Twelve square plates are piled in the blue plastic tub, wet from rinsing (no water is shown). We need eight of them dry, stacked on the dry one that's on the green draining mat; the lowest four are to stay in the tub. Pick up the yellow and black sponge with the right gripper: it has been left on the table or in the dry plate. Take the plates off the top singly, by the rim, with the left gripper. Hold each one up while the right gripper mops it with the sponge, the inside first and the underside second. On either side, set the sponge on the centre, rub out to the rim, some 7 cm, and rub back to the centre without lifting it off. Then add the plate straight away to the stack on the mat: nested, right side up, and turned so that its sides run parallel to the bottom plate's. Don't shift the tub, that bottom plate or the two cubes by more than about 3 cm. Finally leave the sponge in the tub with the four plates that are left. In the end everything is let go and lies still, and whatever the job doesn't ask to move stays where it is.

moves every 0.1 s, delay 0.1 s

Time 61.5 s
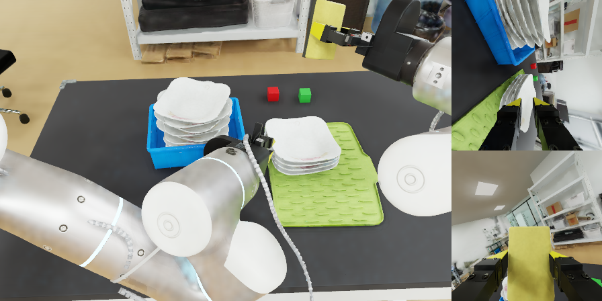C545 R545586406435506576571541557056e634538291 L519641388535547581521412542016e427571317

L488489501501484501500
L489490502501484500500
L487490503501483500500
L488490504501483500500
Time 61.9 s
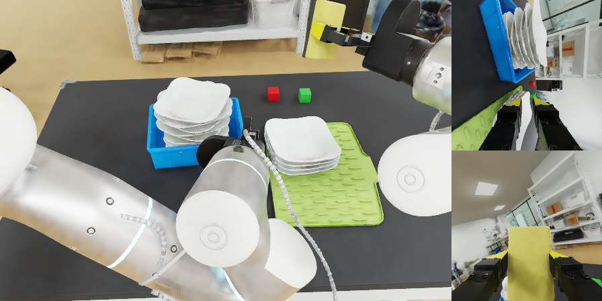C545 R545586406435506576571541557056e634538291 L511637390514546587512411545016e436568315

L489490505502483500500
L488491506502482499500
L487493506501482499500
L486493507501482499500
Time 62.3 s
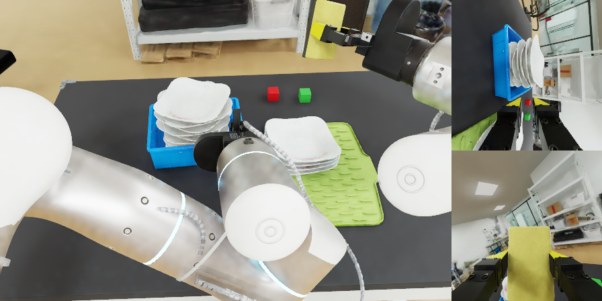C545 R545586406435506576571541557056e634538291 L503634392490544589500411545016e446569313

L486493508501482499500
L486495509501482500500
L488496510502484500500
L494499507501490499500
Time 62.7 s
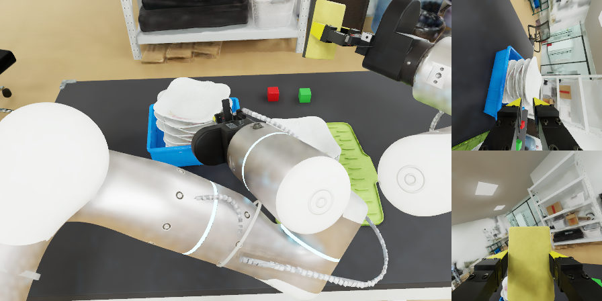C545 R545586406435506576571541557056e634538291 L494631395466543584489410542016e454572312

L497504507500496499500
L497505508
L496506508500499500500
L495505506
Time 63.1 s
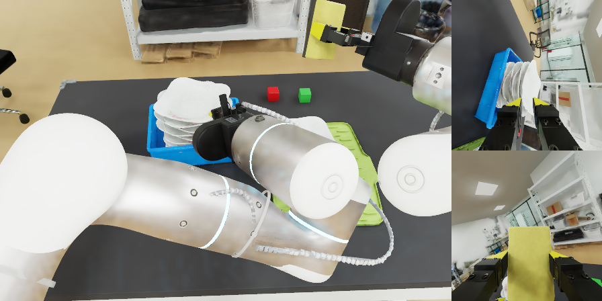C545 R545586406435506576571541557056e634538291 L493631398462543582485410540016e457575312

L496505505
L497505504
L496504504
L497504504499499500500
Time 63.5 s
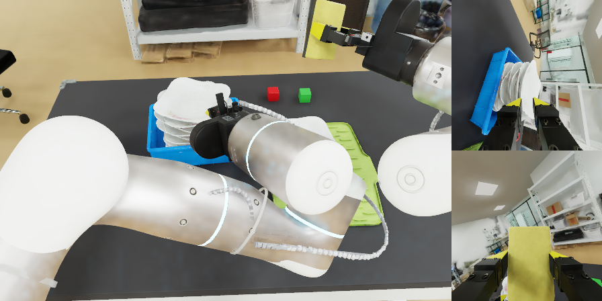C545 R545586406435506576571541557056e634538291 L491632401461542582485409540016e457576312

L497504504
L498504503
L499504501
L500503500
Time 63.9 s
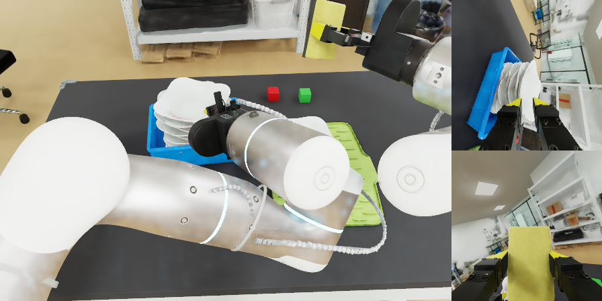C545 R545586406435506576571541557056e634538291 L490632402460543581484410540016e457577312

L500503499
L500503499
L500502499
L500502500
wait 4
L497504506502500500500
L493508512503501500500
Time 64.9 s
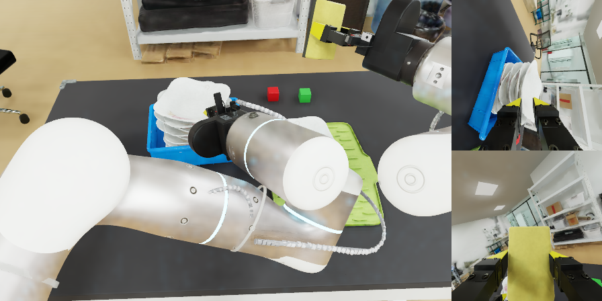C545 R545586406435506576571541557056e634538291 L490633402461543581484410540016e456577312

L490510513
L490508512
L496503507500499500483
L499501502500499500483
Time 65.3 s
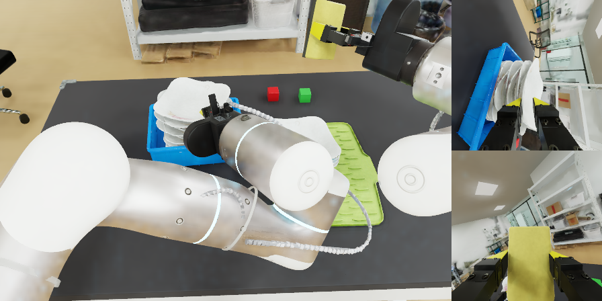C545 R545586406435506576571541557056e634538291 L487636406461541582485409538012e455580314

L501498500500500500493
L501496500500500500493
L501484500501501500493
L501472500501503500493
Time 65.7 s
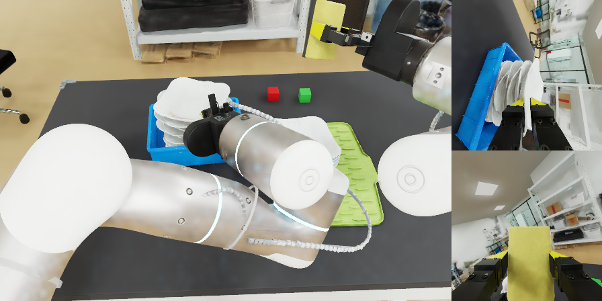C545 R545586406435506576571541557056e634538291 L487636407461541582485409539007e455579314

L504466500501510500493
L507466500502517501493
L511477496502519502493
L515488494501518502493
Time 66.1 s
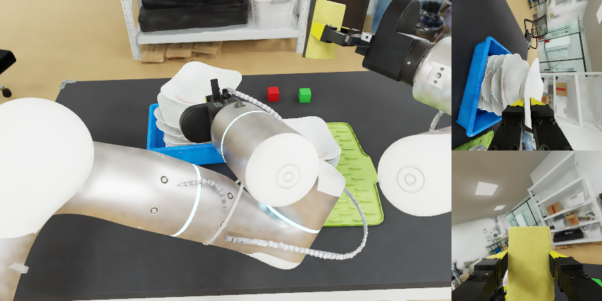C545 R545586406435506576571541557056e634538291 L492626407476540588493408539007e448571313

L518493493500518503493
L519491493501518503493
L518486493502518502493
L516484494501518503493
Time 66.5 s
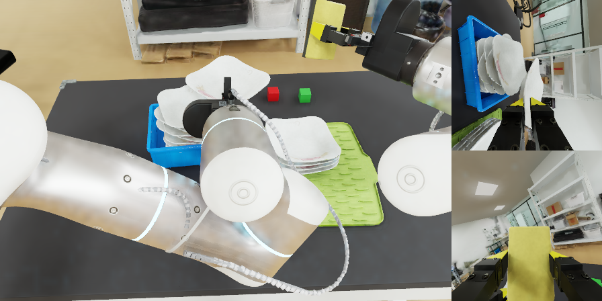C545 R545586406435506576571541557056e634538291 L502623404500538592507408538007e438565313

L514481495501518503493
L513477496502518501493
L511477496502517501493
L510477496501517502493
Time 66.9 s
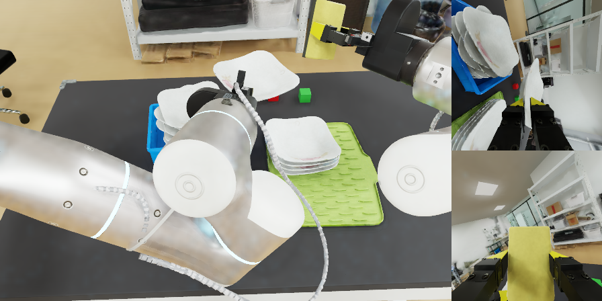C545 R545586406435506576571541557056e634538291 L511618401524538589521408534007e428559311

L512475496502518502493
L512472497502517501493
L510474498502517501493
L511472498502517500493
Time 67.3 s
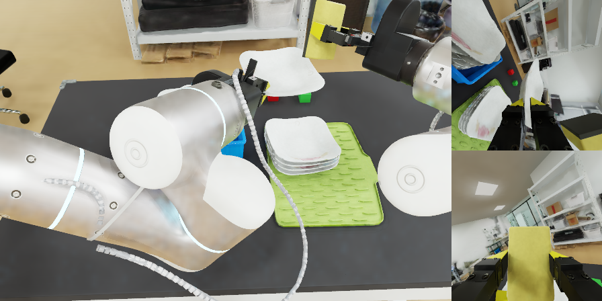C545 R545586406435506576571541557056e634538291 L519612399547539579533409525007e416554309

L510473499502516500493
L510472499502517501493
L511472499502517501493
L509469501503516500493
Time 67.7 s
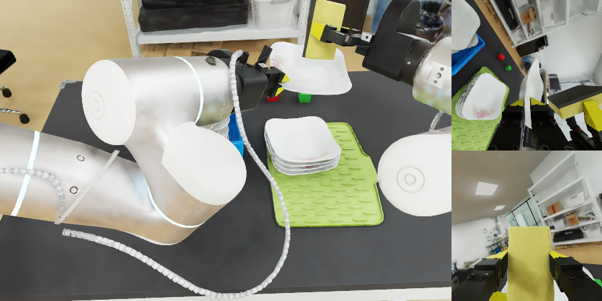C545 R545586406435506576571541557056e634538291 L527605396566540563541410515007e405552306

L503477504502508499493
L495485507
L498493503
L500495501
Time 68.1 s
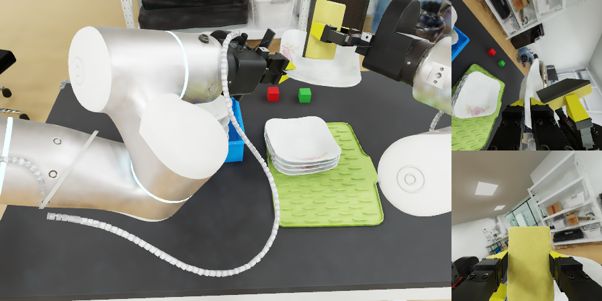C545 R545586406435506576571541557056e634538291 L528600396572540557542410509007e400552304

L500495501
L500494500
L500495500
L500497500
hold
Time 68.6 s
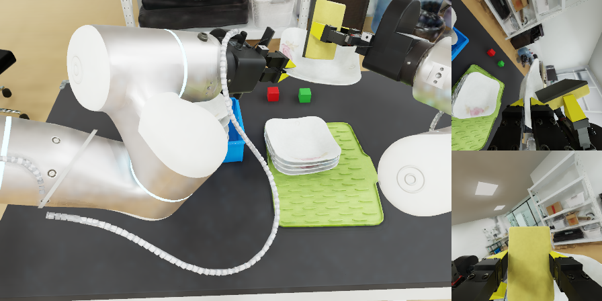C545 R545586406435506576571541557056e634539291 L528599396572539557542410509007e400551304

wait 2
R498509500498499500490
R496518501496498499490
R507516508496499500490
R519507514497500502490
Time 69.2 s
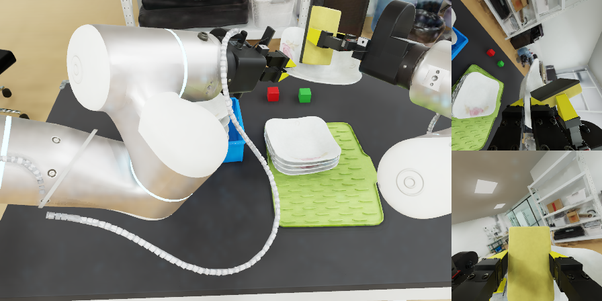C545 R543589406434509574570542558056e635540292 L528598396572539557542410509007e400551304

R528502518498501502490
R531500519499501502490
R531493518
R531487516
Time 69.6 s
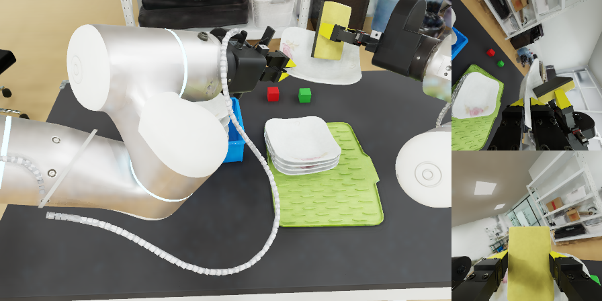C545 R551589412432509573568545558056e643545292 L528598396572539557542410509007e400551304

R527488514
R525493514500501501490
R509504505498501502490
R497510497498501503490
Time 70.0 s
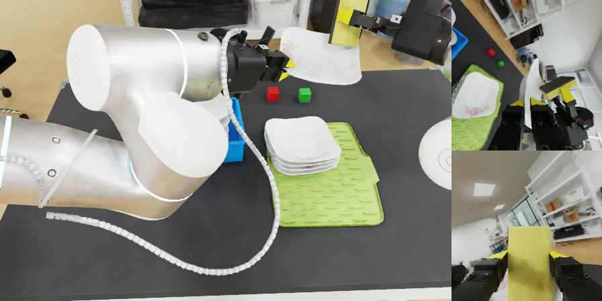C545 R559585417433508574568546557056e649549290 L528598396572539557542410509007e400551304

R481516489
R476521487498499501490
R474516485
R474511483
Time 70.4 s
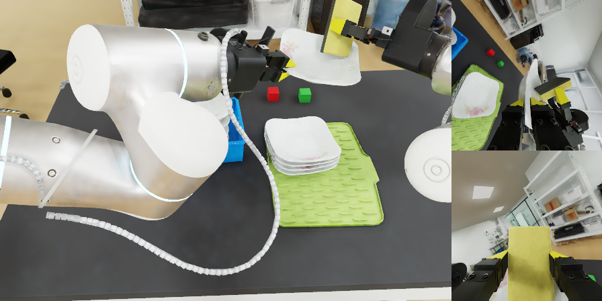C545 R554590414433507574567549556056e645548292 L528598396572539557542410509007e400551304

R473505482498499500490
R473504482
R492491485500500499490 L500501501497500498493
R510480489500502497490 L499501501495500496493
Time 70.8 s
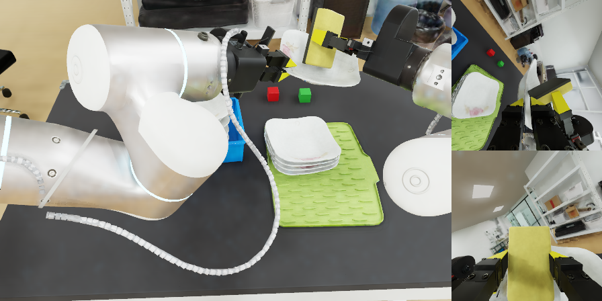C545 R545591408433508574567550555056e639543292 L529598396573539557541409509008e399552304

R517479494500502498490 L498500502496500497493
R521481493500502498490 L497502502493499496493
R531490492497504496490 L498501501490499493493
R535487491497504496490 L498500501490500493493
